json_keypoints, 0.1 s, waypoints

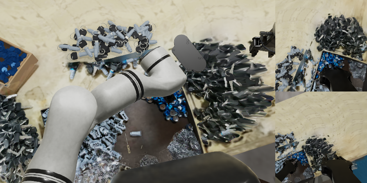R 336 -328 187, 0 0 -100, -28 -96 0, 35. L 321 -75 56, 8 -10 -99, -93 -37 -3, 16. Camera 118 43 1016, 22 -5 -97, -22 -98 0
{"right": {"points": [335.7, -327.7, 306.7, 343.8, -301.1, 186.7, 328.4, -354.1, 186.6]}, "left": {"points": [312.1, -63.8, 174.9, 304.7, -82.1, 55.2, 337.8, -68.9, 56.5]}}

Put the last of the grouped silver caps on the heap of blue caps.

{"right": {"points": [335.4, -328.5, 306.6, 343.6, -300.8, 186.8, 327.6, -354.7, 186.4]}, "left": {"points": [312.1, -66.5, 173.1, 311.9, -81.6, 53.7, 330.5, -74.3, 54.4]}}
